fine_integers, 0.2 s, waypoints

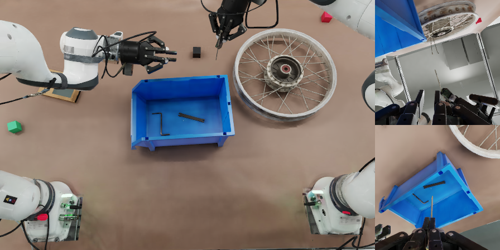R 456 -101 330, -43 28 -86, -55 -84 0, 2. L 448 54 281, -4 -99 -12, 96 -7 27, 17. Camera -81 4 1065, 33 1 -94, -1 -100 -1
45638,-10131,32952,-27658,8252,7671,161,44829,5434,28148,14566,10530,-9799,1660

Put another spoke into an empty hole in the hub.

46045,-17958,30432,-28562,6443,7736,0,43764,11365,27965,17831,8035,-5972,1614
